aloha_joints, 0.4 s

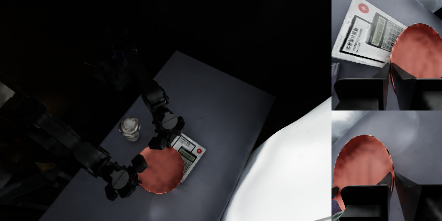R joints 0 117 88 -27 -13 27, 514 -212 85, 55 22 -80, -27 -87 -42, 4. L joints -27 136 122 -42 3 -43, 527 -26 84, 46 -29 -84, 17 -90 41, 2. Camera 683 -281 944, -26 39 -88, 83 55 0
[-0.469, 2.382, 2.126, -0.735, 0.053, -0.754, 0.03, -0.005, 2.035, 1.532, -0.471, -0.231, 0.475, 0.04]

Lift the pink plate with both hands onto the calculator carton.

[-0.312, 2.415, 2.200, -0.789, 0.129, -0.637, 0.00, 0.149, 2.198, 1.787, -0.534, -0.158, 0.596, 0.00]
